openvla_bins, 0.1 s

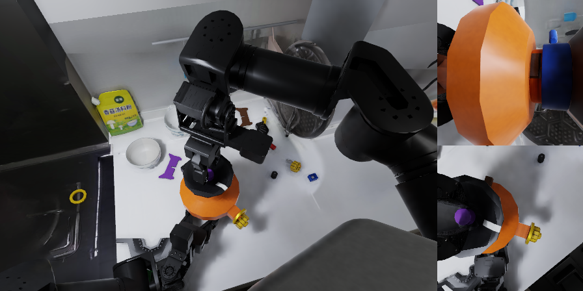R -27 73 616, 0 56 83, -44 74 -51, 32. L -24 166 762, 37 -64 68, 93 31 -21, 46. Camera 766, 0 -56 -83

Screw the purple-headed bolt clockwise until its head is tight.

128 128 128 128 128 128 0 128 128 128 128 128 128 0
